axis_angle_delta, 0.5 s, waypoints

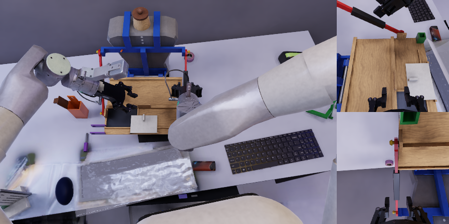R 457 -102 215, 71 -19 -68, 25 97 -2, 33. L 475 72 157, -15 -69 -71, -98 21 0, 34. Camera 124 29 848, 38 -9 -92, -22 -98 0

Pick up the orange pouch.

right position: 0.0 0.0 0.0; rotation: -0.29 -0.94 0.19 0.1; gripper: 3.4
left position: -1.0 4.9 2.2; rotation: -0.40 -0.22 0.89 31.7; gripper: 6.8
